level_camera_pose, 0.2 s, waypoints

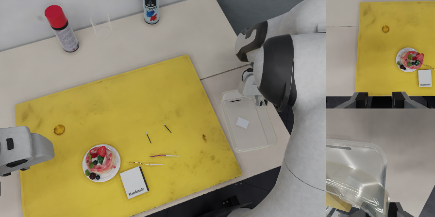R 351 863 387, -7 74 -67, 95 25 18, 12. L -326 591 106, -3 100 1, 95 3 32, 27. Camera 918, 0 92 39, 100 0 0
R588716347493574433595525518012 L419648277497600501595503532027

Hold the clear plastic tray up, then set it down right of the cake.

R587703347494574433596524517000 L419648277497600501595503532028
